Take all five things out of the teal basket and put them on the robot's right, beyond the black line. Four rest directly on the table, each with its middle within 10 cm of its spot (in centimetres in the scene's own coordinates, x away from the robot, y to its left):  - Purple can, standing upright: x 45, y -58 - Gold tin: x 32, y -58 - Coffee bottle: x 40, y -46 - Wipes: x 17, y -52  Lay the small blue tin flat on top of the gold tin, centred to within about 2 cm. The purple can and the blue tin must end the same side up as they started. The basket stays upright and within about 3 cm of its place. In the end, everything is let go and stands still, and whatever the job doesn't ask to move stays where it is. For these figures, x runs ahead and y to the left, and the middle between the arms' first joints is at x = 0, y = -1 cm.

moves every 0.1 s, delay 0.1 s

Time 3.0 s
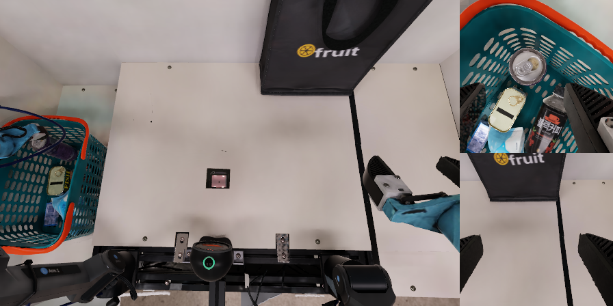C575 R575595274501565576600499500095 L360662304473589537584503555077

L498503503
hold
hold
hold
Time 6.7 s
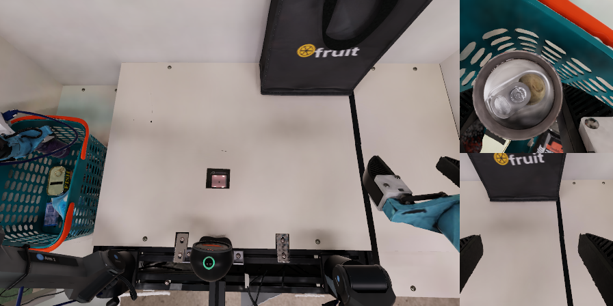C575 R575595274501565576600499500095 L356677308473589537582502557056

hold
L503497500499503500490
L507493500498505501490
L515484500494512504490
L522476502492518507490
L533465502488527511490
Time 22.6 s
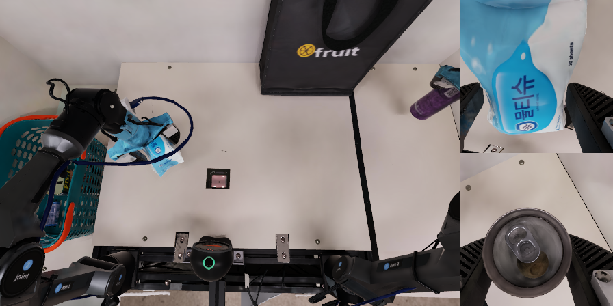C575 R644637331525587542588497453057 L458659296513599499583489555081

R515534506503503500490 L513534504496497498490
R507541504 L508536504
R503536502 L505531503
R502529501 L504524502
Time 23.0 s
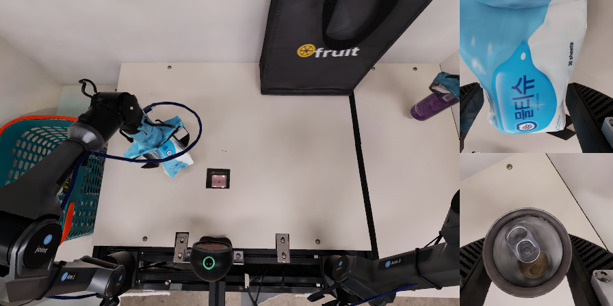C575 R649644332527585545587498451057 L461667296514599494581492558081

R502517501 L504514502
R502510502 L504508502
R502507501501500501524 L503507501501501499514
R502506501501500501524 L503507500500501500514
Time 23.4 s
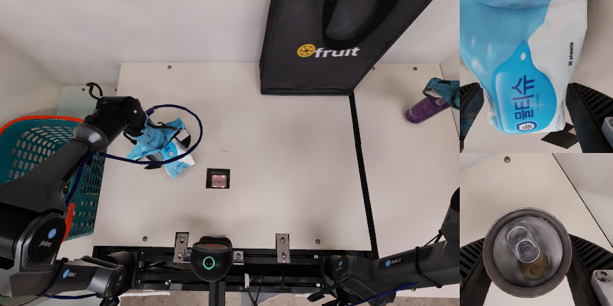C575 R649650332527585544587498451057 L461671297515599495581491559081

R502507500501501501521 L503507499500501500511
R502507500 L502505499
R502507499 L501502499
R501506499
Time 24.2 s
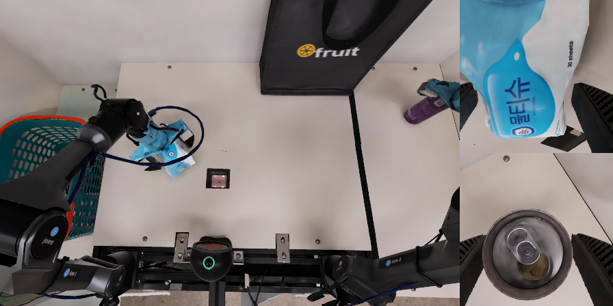C575 R650652332527585545587499450079 L462673297515599495581490558093

hold
R499494499 L498494500
R498489497 L497488500
R495473492 L496474500
R492458488499499500500 L494460501
R485450483498499499500 L483456504505499500500
R479449481497498498500 L473458507510498501500
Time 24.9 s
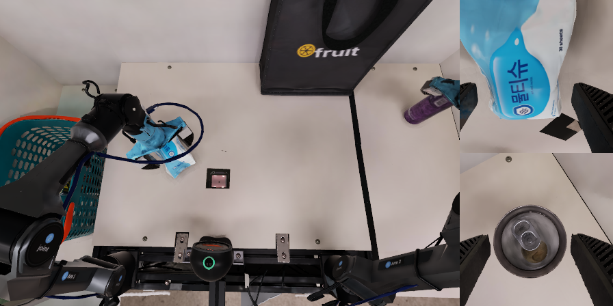C575 R648645330526586544587500450079 L462666296516599495582490557093

R461460481494495498500 L451465507512498502491
R447470484492492499500 L434470505512499504491
R427481488491488501513 L417479499510499507480
R415490489490486502513 L409486495509500509484
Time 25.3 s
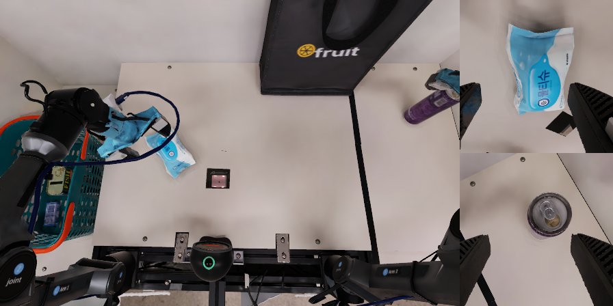C575 R636632326525587543589497454082 L447655300515598509580482558082

R409498490490484503510 L406491491509500511490
R408501491490483503500 L405493489508501512500
R409503491492483503500 L406497488508502514500
R409504491493482502500 L405499488508503515500
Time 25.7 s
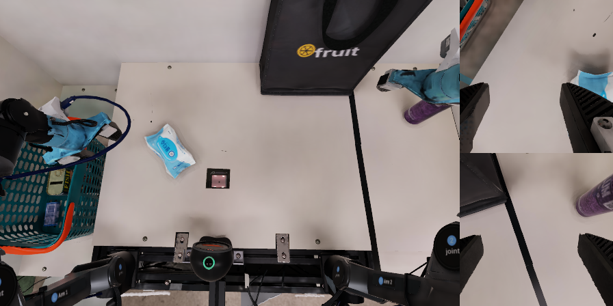C575 R610631325515591539595498469094 L421652297507598516580485557069

R409504490494482502500 L408506486507506516500
R410504489495481502500 L411512484505509517500
R411504486496481502500 L419527481500516518500
R412505485497481501500 L424540478495522518500
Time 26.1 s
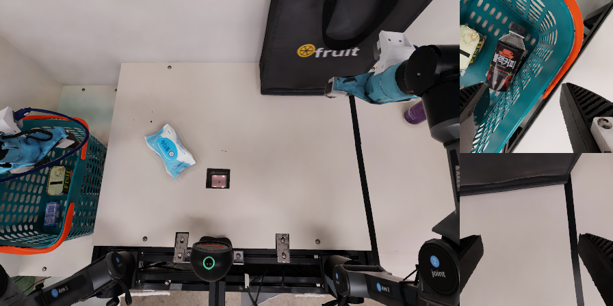C575 R575633324502593535600501492094 L389655293492597524586494551069

R411505483497481502500 L433554476491528516500
R411504482497481502500 L439561476489530515500
R412505480498482501500 L451561480490527512500
R411505480498482501500 L461559485492522509500
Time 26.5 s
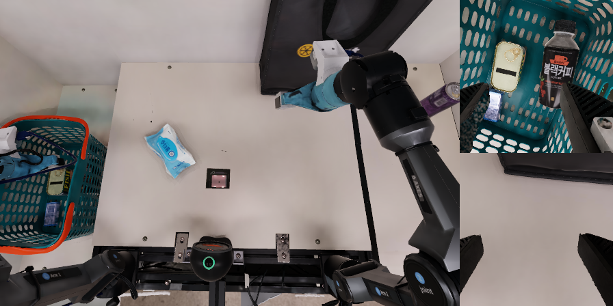C575 R545635319492594533599503514094 L368673285484597520597511524069

R411504478499482501500 L472549491496514506500
R412503477500482501500 L479542496498509504500
R414504475501483500500 L486528498500504503500
R414504474502483500500 L491519500
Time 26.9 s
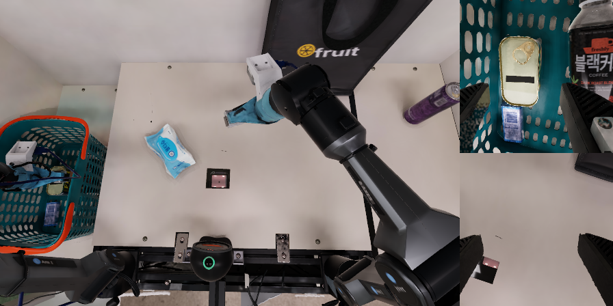C575 R515637313483594529594506534094 L361690282482597517598517506069

R415505473503484499500 L494509500
R416506472504485499500 L496503500
R423509473504487499500 L497501499
R429513473504488498500 L497500499
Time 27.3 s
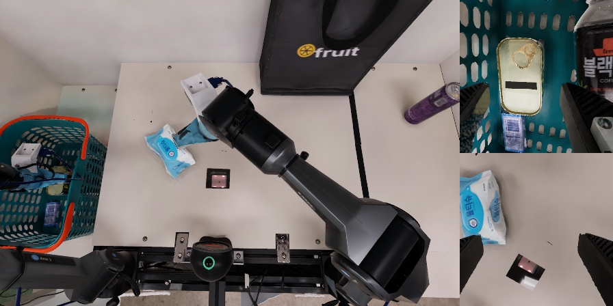C575 R485639304477593528586506550094 L360693283481597518598518504069

R443519478504491497500 L497500499
R455523482503493495500 L497500498
R472527490502496495500 L498500499
R483529497501497495500
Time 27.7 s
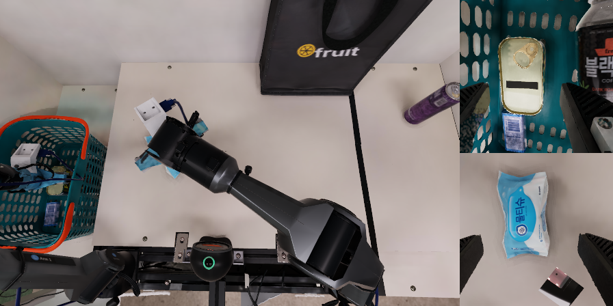C575 R465647296475593528580503560094 L359693282481597518598518505069

R493523502501499496500
R495515506
R497504505
R498498504503499500500
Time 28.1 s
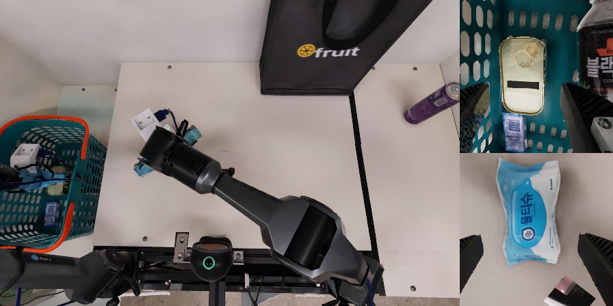C575 R462656296479594526580501560094 L359693282481596518598518505069

R499496502
R499497502
R500497502
R500497502
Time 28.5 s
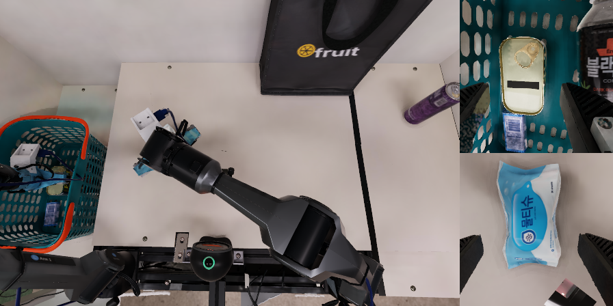C575 R462656296479594527580501561094 L359693282481596518598518505069

R500497501
R500497501
R499498500
R499498500
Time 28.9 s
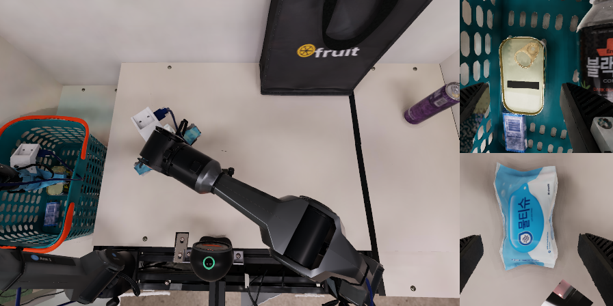C575 R462656297479594528580499561094 L359693282481596518598518505069

hold
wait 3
R499506500 L499504500
R497512502 L497507500
R493526505 L494517501
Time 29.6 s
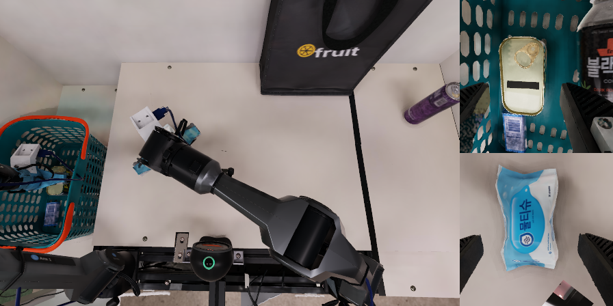C575 R462655297479593529579499561094 L359694282481596518598518506069

R489539509 L492525501
R488544510 L491527503
R491544510 L491524504
R495533508 L491516505
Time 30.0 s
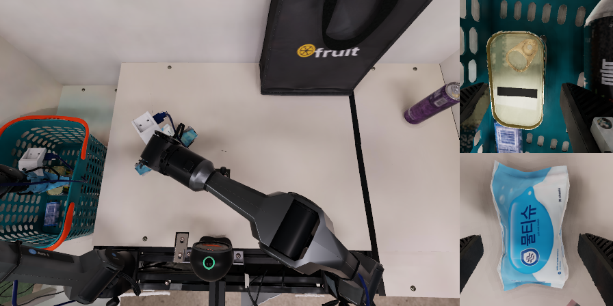C575 R459666299479594528579499561094 L358702282482597517598517506069

R497523507 L493510504
R499512505 L496505503
R500507504 L497502502
R501504503500500501460 L498500502500501501460
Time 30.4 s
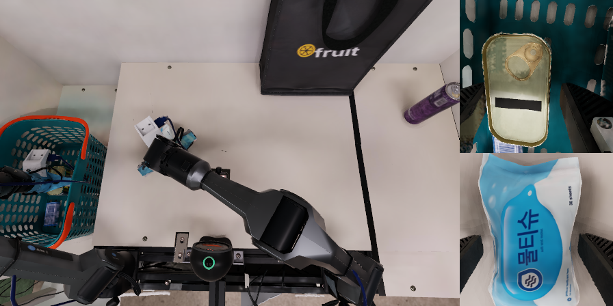C575 R457673300479594528579499562094 L356706282481597518598518507069

R501504503500500501460 L498499502500501501460
R501504502500500501460 L499499502500501500460
R502504502500501501460 L499499502500501500460
R502504502500501501460 L499499502499501500460
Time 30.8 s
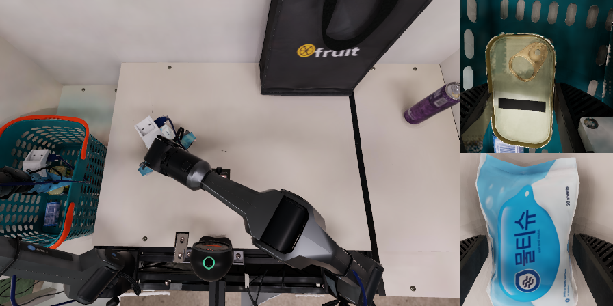C575 R457673300478593529579499562083 L356706282481597518598518506055

R502504502499501500460
R502504502499501500460
R502497501 L500493501
R502491500 L500487501500500501490
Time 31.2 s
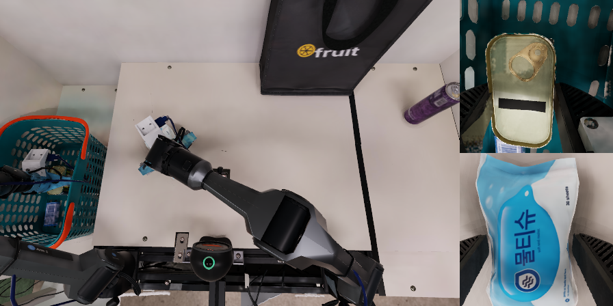C575 R457673300478593529579500562083 L356706282481597517598518506055

R502481499 L502477501
R503471498 L502468501
R502469497 L501469502
R499468497 L501475501
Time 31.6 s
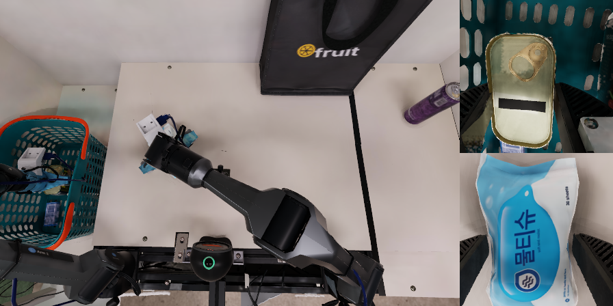C575 R459671300480594528580499560083 L356701282481597517598518506055

R497472498502499502490 L501484501
R496476498502498503490 L501490502
R496479498502498503490 L500492502
R496480498502498502490 L500493502
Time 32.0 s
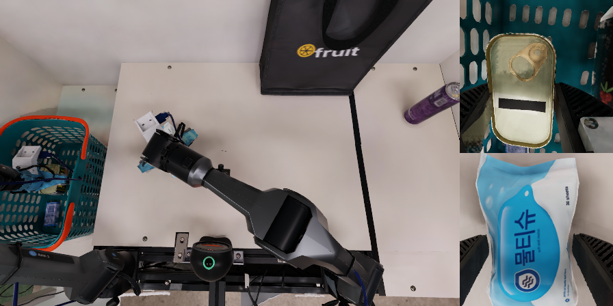C575 R459669300481594527580499560083 L357698282482597517598518506055

R496482498 L499493502
R496482498 L499493502
R496484498 L499494502
R497488498 L500497501
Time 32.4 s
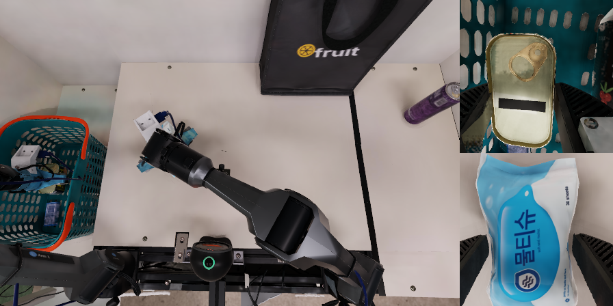C575 R459667300480594528579499561083 L356697282481597517598518506055

R498493499
R499499499
R499501498
R499502498
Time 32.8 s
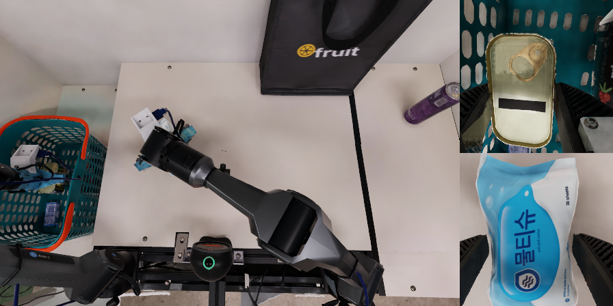C575 R458663301478593529579499561083 L356696282480596517598519506055

R499502499
R500502500
R500502500
R500502500
R500502500
R500502500
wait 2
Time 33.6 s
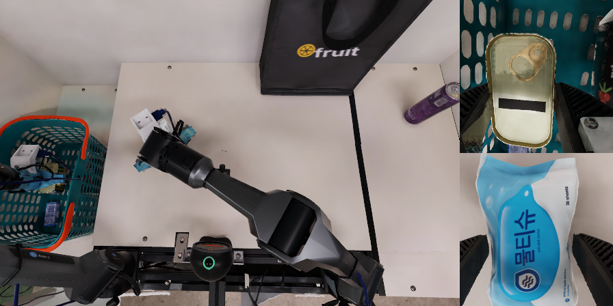C575 R458664300479593529579499561083 L356696282480597517598519506055

hold
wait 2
R506500500498502500490 L502496502
R512501500497503499490 L504491503501501500490
R528502498493506498490 L510480507501503499490
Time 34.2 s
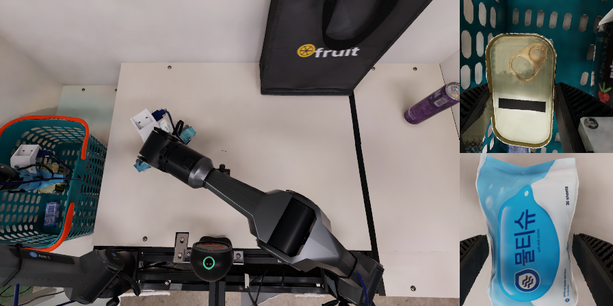C575 R458664300479593529579499561083 L356696282480597517598519506055

R544501497489509497490 L515470510501504499490
R565500497485515496490 L524456515501506499490
R578500497482519495490 L529445520502507500490
R588500494481521495490 L533436523503508501490
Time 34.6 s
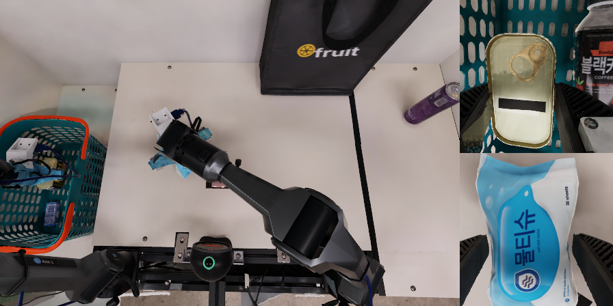C575 R472665298484597519585503553083 L362685285482597519598518501055

R591501491481523496490 L535431524505509502490
R592501488482524497490 L539431523505511503490
R591501486484525498490 L542433522505512503490
R591501485486526498490 L547441520504515502490
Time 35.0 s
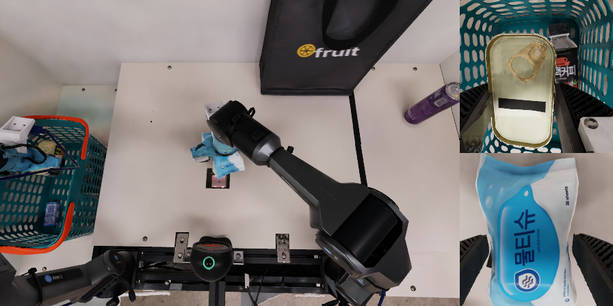C575 R501664296491600503595507530083 L375664293483595525597520490055

R590501483487527499490 L549448518503516501490
R590501481489528499490 L556462515501521500490
R589500480490528499490 L562472514498525499490
R588500478493529499490 L571483513496530499490
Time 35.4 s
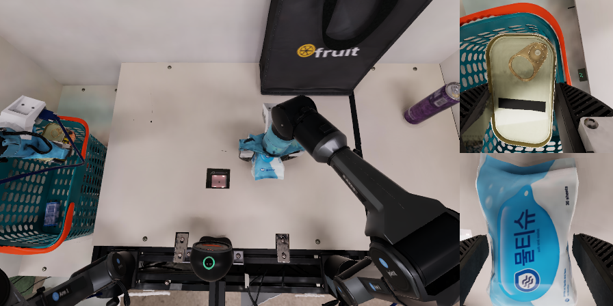C575 R531664292492600495600508500083 L392648298487595530593522472055

R588500476494529498490 L578490512494534498490
R587499473496529497490 L582496511494536497490
R587499472498529496490 L582499509494537497490
R587498470501529495490 L583503508495537497490
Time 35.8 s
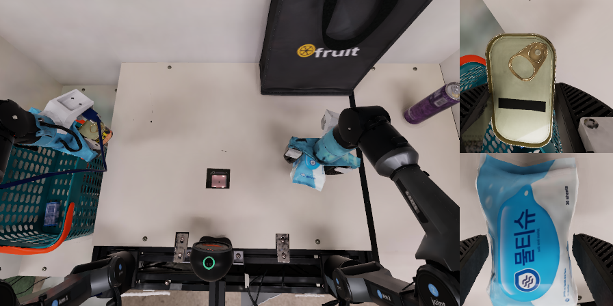C575 R560662286491599494594507466083 L417645301499597526576517438055

R588498469502529493490 L583506506495537497490
R588498468505529490490 L583508504495537498490
R587498467507528489490 L584509503496537498490
R587498466509528486490 L583511502498536498490
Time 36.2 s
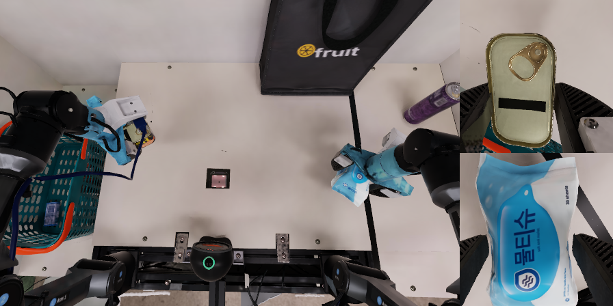C575 R589660277497600500577502437083 L444647302510598518544512411055

R586498465510528484490 L583512501500535498490
R580499466510526483490 L576514501502532499490
R575501467510523483490 L571515502504529498490
R562507472508518485490 L558518504504523498490
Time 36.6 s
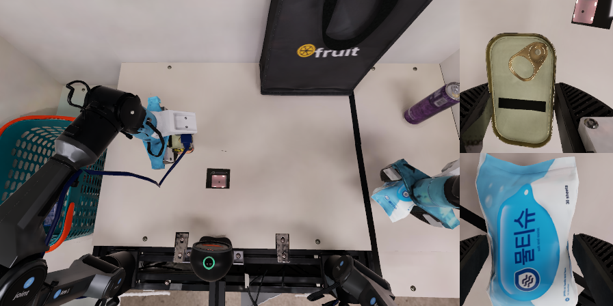C575 R616659266516598510553500415083 L470652300516598511507510401055

R552512476507515487490 L549521504504518498490
R534522484504509491490 L533526505503511498490
R521530490503506494490 L521530506502507498490
R510536494501503497490 L511533505501503498490
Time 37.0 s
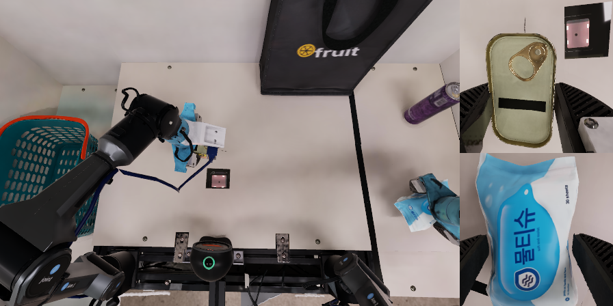C575 R632662259530594514539501408083 L484659300519598511487513402055

R505538496 L506534503
R503530497 L504527503
R502522498 L503519503
R501513498 L503510503
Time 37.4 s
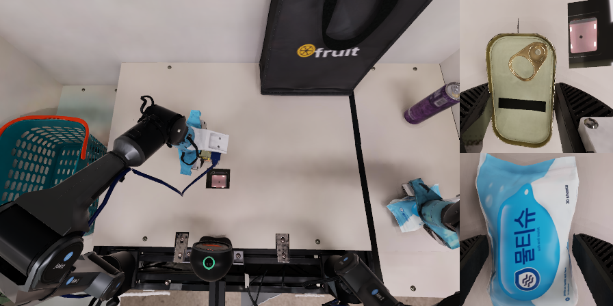C575 R633672258532594514538501408083 L485669300519598510485513402055

R501508497 L503505503
R499507496499500501514 L503503502500500499523
R498507495499500501513 L502503502500500499523
R498507495499501501511 L502503501500500499520
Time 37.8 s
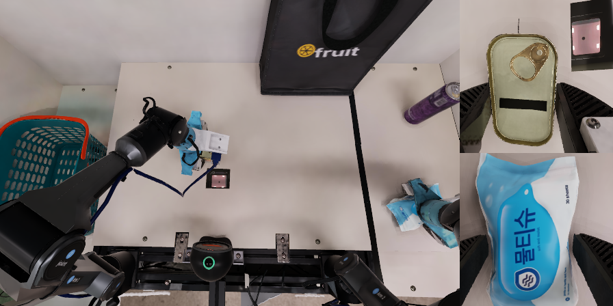C575 R634673259534593515538501408088 L485670300520597511485514402065

R497507495 L501503500
R497507495 L500503499
R497505496 L499503498
R499503497 L499503498
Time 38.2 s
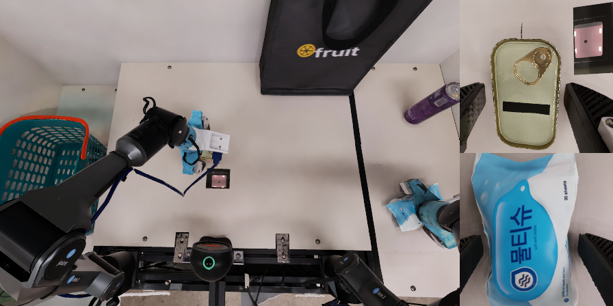C575 R634674258533593514538501407094 L486670301521597512485515402077

R499501498 L499502499
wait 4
R498495499 L498495498
R497490498 L498489497
R495477497 L496475495
